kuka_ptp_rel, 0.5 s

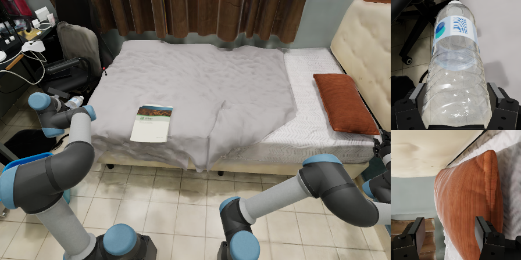R joints -257 -45 74 -185 -26 68, 523 -932 628, 97 -18 -18, -17 4 -98, 49. L joints -152 -71 89 -148 -95 37, 601 702 631, 60 23 -77, -7 -94 -34, 57. Camera -211 -69 1475, 64 4 -76, 7 -100 0

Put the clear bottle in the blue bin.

R: GRIP(49.2)
L: PTP_REL {A1 8.72, A2 -3.48, A3 -2.51, A4 12.99, A5 3.49, A6 11.87}
L: GRIP(16.9)
